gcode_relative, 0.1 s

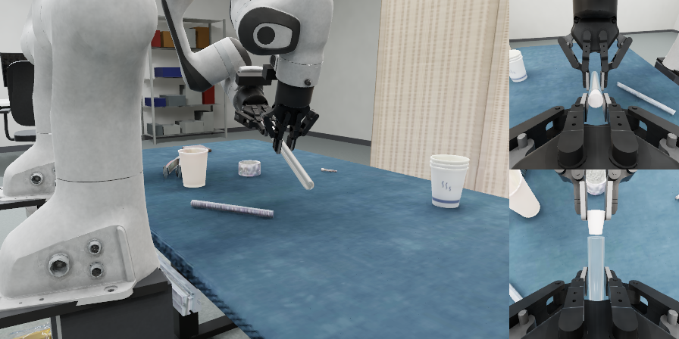R 426 -29 119, 5 38 -92, 99 -14 0, 20. L 439 58 143, -13 -91 -39, -99 14 0, 19. Camera -94 -859 276, 46 86 -21, 88 -47 0

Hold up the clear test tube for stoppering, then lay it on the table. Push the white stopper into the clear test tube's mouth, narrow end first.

T1 G91 G1 X0.0 Y0.0 Z0.0 A0.0 B0.0 C0.0 S0.0
T2 G91 G1 X0.0 Y-2.3 Z-0.7 A0.0 B0.0 C0.0 S0.0
